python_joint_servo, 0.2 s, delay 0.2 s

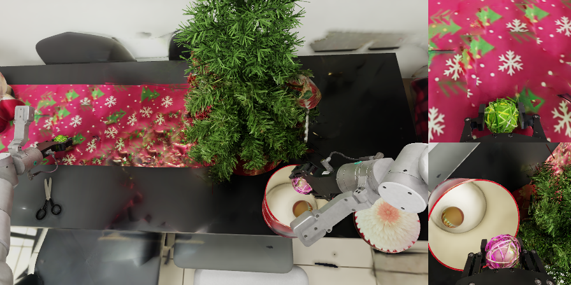R joints 49 66 -51 -128 -5 5 71, 342 -121 211, 21 42 -88, 60 65 46, 40. L joints -47 56 66 -30 -67 17 -28, 537 611 25, 67 2 -75, 2 -100 0, 47. Camera 156 -2 856, 40 11 -91, 3 -99 -11
right.servo_j([0.857, 1.152, -0.895, -2.227, -0.095, 0.083, 1.238])
right.gripper.move(0.040)
left.servo_j([-0.828, 0.971, 1.147, -0.527, -1.168, 0.301, -0.482])
left.gripper.move(0.047)

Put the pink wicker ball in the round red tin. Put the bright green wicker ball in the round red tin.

right.servo_j([0.834, 1.098, -0.959, -2.213, -0.170, 0.118, 1.233])
right.gripper.move(0.029)
left.servo_j([-0.830, 0.991, 1.144, -0.559, -1.170, 0.318, -0.474])
left.gripper.move(0.034)
